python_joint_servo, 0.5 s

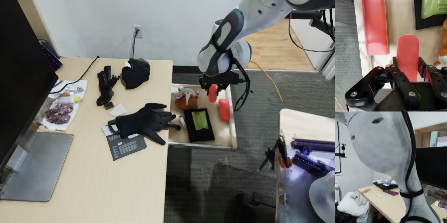R joints -42 48 -4 -111 8 159 27, 394 -425 -33, -3 1 -100, 97 22 -3, 39. Camera 371 316 723, 19 -59 -78, -95 -31 0
arm.servo_j([-0.728, 0.846, -0.072, -1.945, 0.131, 2.767, 0.467])
arm.gripper.move(0.039)

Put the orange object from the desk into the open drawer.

arm.servo_j([-0.742, 0.963, -0.050, -1.853, 0.148, 2.822, 0.448])
arm.gripper.move(0.000)
